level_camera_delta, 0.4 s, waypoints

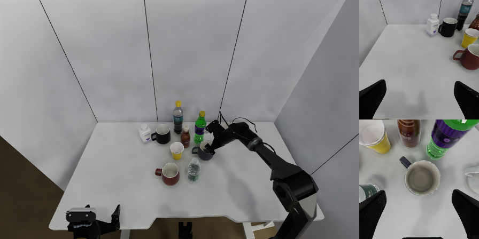R 173 698 517, -29 89 34, 70 -4 71, 99. L -258 649 200, 0 52 86, 100 0 0, 100. Camera 845, 1 71 70, 100 -1 0

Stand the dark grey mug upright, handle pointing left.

R502521512493494500501
